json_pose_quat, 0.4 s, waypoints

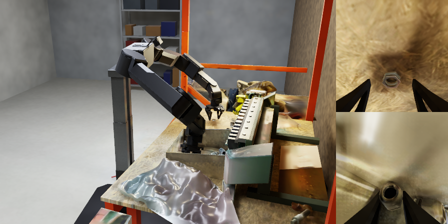R 421 -307 24, -8 -49 -87, 89 36 -29, 32. L 526 350 20, 0 0 -100, -85 -52 0, 64. Base. Camera 533 -1683 797, -15 93 -34, 99 16 0
{"right": {"position": [0.421, -0.307, 0.024], "rotation": [0.098, 0.515, 0.818, -0.236], "gripper": 0.032}, "left": {"position": [0.526, 0.350, 0.020], "rotation": [0.002, -0.872, 0.490, 0.001], "gripper": 0.064}, "base": [0.000, 0.000, 0.000]}

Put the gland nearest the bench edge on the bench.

{"right": {"position": [0.420, -0.308, 0.026], "rotation": [0.098, 0.517, 0.815, -0.242], "gripper": 0.000}, "left": {"position": [0.524, 0.350, 0.020], "rotation": [0.003, -0.872, 0.490, 0.008], "gripper": 0.070}, "base": [0.000, 0.000, 0.001]}
